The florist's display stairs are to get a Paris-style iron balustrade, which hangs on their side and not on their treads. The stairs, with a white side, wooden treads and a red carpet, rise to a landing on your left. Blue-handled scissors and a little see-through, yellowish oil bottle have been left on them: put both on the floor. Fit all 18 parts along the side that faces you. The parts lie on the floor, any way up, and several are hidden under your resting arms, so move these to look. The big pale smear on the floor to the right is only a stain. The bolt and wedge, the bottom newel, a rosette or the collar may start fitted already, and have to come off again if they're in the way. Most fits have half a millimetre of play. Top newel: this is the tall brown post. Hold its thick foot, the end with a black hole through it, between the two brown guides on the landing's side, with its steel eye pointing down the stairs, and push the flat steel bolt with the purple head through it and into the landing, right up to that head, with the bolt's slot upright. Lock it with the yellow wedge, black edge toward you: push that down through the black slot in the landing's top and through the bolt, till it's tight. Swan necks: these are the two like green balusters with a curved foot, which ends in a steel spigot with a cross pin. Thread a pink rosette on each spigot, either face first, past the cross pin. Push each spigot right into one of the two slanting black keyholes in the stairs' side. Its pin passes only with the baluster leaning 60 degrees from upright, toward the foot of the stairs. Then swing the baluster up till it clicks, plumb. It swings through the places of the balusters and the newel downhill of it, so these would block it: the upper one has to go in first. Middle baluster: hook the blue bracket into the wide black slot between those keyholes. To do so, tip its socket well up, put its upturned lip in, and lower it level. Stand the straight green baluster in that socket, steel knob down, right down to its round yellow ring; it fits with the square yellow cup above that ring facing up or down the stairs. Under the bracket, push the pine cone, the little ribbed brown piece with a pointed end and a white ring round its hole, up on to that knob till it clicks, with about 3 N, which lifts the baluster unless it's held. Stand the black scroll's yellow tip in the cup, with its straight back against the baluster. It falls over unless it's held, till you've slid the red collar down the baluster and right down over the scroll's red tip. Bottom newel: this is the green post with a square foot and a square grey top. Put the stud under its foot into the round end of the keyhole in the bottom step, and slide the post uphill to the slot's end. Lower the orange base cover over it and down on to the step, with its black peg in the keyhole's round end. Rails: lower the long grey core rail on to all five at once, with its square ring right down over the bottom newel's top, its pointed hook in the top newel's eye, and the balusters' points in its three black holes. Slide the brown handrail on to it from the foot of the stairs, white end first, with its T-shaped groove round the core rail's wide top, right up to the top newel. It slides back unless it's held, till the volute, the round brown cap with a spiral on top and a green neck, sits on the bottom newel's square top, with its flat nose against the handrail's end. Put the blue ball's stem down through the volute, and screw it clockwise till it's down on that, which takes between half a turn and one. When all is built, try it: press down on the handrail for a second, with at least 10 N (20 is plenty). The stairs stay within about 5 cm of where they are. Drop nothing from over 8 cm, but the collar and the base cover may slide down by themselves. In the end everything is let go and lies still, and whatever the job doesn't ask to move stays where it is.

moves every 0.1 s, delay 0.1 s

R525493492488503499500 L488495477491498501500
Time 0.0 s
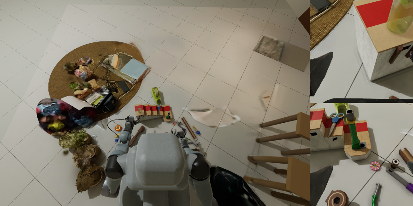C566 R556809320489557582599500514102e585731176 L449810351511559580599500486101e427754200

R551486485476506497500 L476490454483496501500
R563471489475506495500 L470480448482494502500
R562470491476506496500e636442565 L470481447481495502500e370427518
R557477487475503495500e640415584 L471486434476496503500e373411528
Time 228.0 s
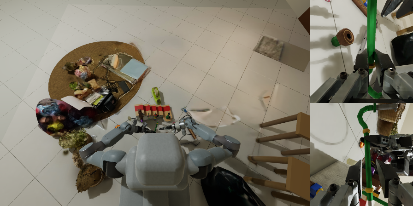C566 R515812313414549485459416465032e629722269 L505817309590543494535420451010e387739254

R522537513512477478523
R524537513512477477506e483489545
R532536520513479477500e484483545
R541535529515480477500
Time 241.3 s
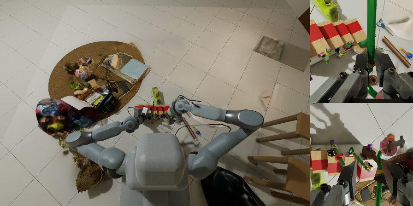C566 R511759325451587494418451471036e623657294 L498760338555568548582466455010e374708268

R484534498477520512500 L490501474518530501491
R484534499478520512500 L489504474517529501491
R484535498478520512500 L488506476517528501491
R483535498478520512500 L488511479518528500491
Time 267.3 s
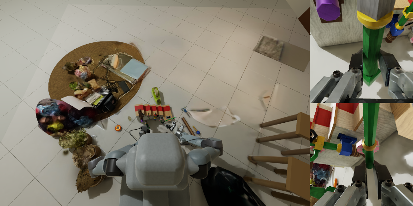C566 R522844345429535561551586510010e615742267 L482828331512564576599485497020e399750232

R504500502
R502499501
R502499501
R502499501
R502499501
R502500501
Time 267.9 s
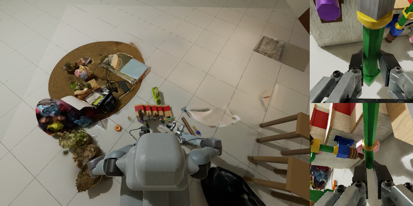C566 R523845346429535561551586510010e614743267 L482828331512564576599485497020e399750232

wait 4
R500501502
R499501504
R498501506
R497500506
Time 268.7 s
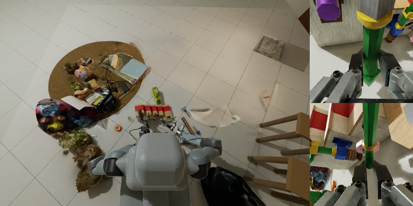C566 R523846347429535561551585510010e614743268 L482828331512564576599485497020e399750232

R498500504
R498500502
R498500500
R498499500
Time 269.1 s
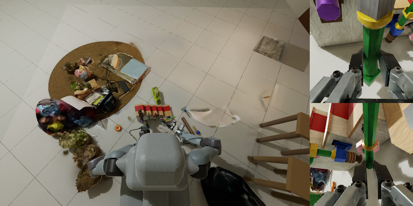C566 R523846348429535561551585510010e613743268 L482828331512564576599485497020e399750232

R498499500
R498499500
R498499500
R498500500
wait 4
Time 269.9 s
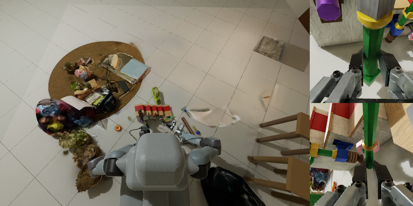C566 R523846348429535561551586510010e613743268 L482828331512564576599485497020e399750232

R501500501500499500491
hold
R500500502
R499500502
R499500503
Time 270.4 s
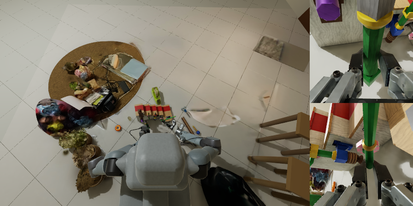C566 R523846349429535561551586510010e613743269 L482828331512564576599485497020e399750232

R499500504
R499500505
R500500505
R500500505
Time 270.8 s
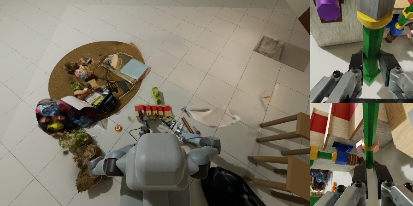C566 R522846350429535561551586510010e612744269 L482828331512564576599485497020e399750232

R500500505
R500499503
R500499502
hold
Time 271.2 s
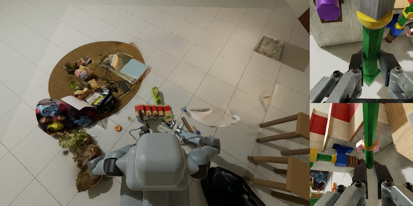C566 R522846351429535561551586510010e611744270 L482828331512564576599485497020e399750232

hold
R499499506
R498499511499500501491
R497499515
R498499514
R499499511
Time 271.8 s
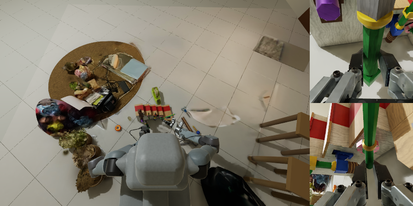C566 R521845355428535560550586509010e610744272 L482828331512564576599485497020e399750232

R499499509
R499499505
R500499503
R500499502
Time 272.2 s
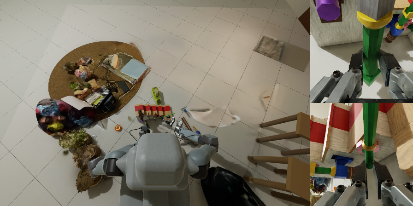C566 R521845357428535560550586509010e610744273 L482828331512564576599485497020e399750232

R500499502
R500499502
R500499502
R500499502
R500499502
R500499502
R500499502
R500499502
R500499502
R500499502
R500499501502500493491
R500499501503500486491
R499498501503500484491
R499498501503500483491
R500498501504500483491
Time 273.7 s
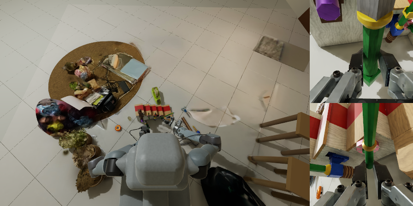C566 R521846357437547562568572514010e613740275 L482828331512564576599485497020e399750232

R500498501504500483491
R500498501503501483491
R500498501503501484491e501497504
R500498501504500484491e498500503
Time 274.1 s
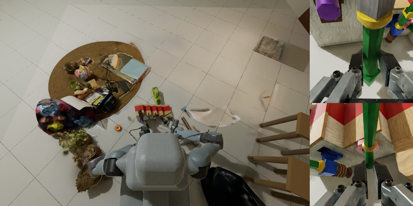C566 R520846357449557564582555516010e615737278 L482828331512564576599485497020e399750232

R500498501504501484491
R500498501504501483491
R500499501504500483491
R500499501504500483491
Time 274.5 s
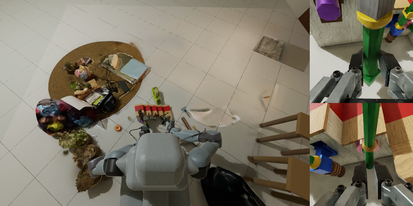C566 R520846357466565568594529518010e612737281 L482828331512564576599485497020e399750232

R500499501504500483491
R500499501503500485491
R501499502503500487491
R501499502503499488491e489508503
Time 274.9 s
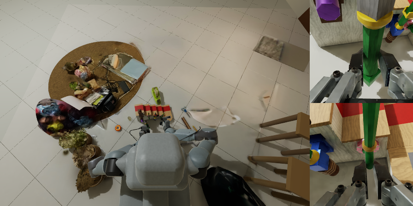C566 R520846357481568571598507519010e606739285 L482828331512564576599485497020e399750232

R501499501503499489491e489508501
R501499501502501494491
hold
R501499502
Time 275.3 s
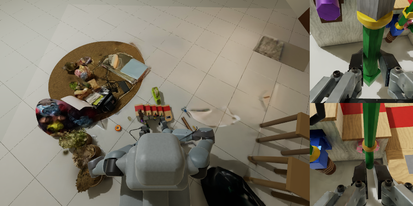C566 R520846357488568572598498519010e603741286 L482828331512564576599485497020e399750232

R501499502
R501499502
R501499502
R501499501
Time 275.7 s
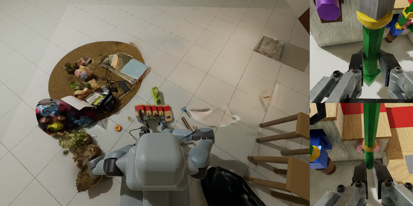C566 R520846357488568572598497519010e603741286 L482828331512564576599485497020e399750232

R501500501
hold
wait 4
R501500501500500500514
R501500501500500500513
